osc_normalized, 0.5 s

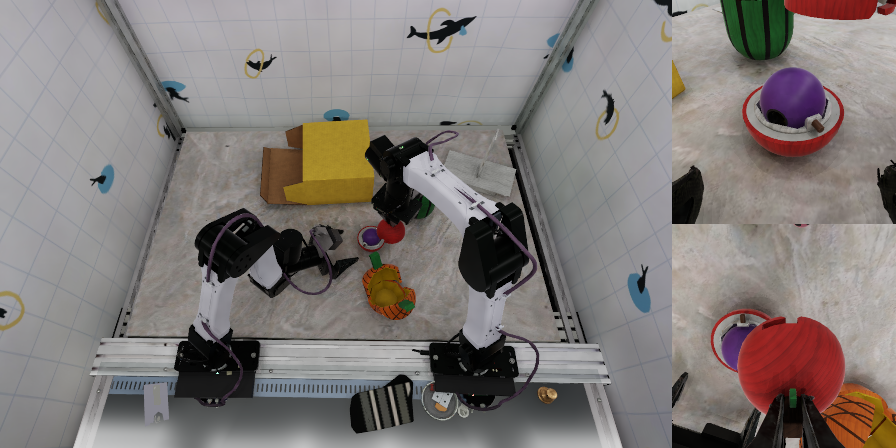R 307 -121 143, 0 0 -100, -60 -80 0, 9. L 288 -4 39, 41 -87 -27, -90 -43 1, 91. Camera -165 -14 946, 50 4 -87, 2 -100 -3

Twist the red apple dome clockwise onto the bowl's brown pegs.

[0.094, 0.165, -0.063, 0.005, -0.009, 0.002, 1.00, 0.000, 0.000, 0.000, 0.000, 0.000, 0.000, -0.99]
